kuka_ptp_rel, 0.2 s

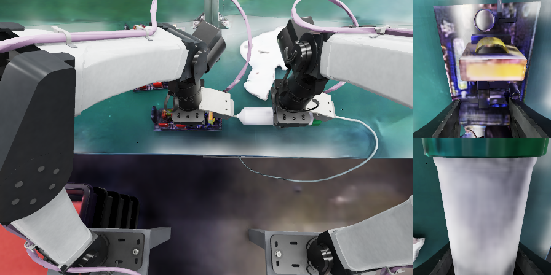R joints 11 103 61 -47 -1 101, 299 -172 45, 1 1 -100, -100 0 -1, 41. L joints -32 115 75 -49 0 58, 305 41 36, 1 -1 -100, -100 0 -1, 40. Camera 66 -8 567, 33 2 -95, 2 -100 -2

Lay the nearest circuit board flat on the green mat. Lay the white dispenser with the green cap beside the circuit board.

R: PTP_REL {A1 -0.06, A2 0.60, A3 -0.41, A4 1.04, A5 0.02, A6 -0.08}
R: GRIP(38.2)
L: PTP_REL {A1 0.02, A2 0.40, A3 -0.39, A4 0.76, A5 0.00, A6 0.02}
L: GRIP(36.3)
